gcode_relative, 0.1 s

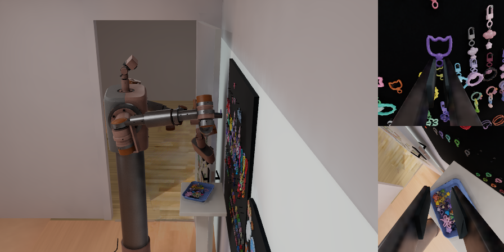R 422 -68 1357, 24 55 -80, 55 -75 -35, 24. L 510 12 1592, 95 -31 5, -28 -93 -24, 8. Camera 102 -1767 2194, 12 93 -34, 99 -13 0

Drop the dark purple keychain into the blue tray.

T1 G91 G1 X-0.4 Y-3.0 Z27.3 A-1.3 B-5.1 C2.9 S23.2
T2 G91 G1 X-7.9 Y-6.6 Z-25.1 A5.1 B-2.0 C-3.5 S0.0
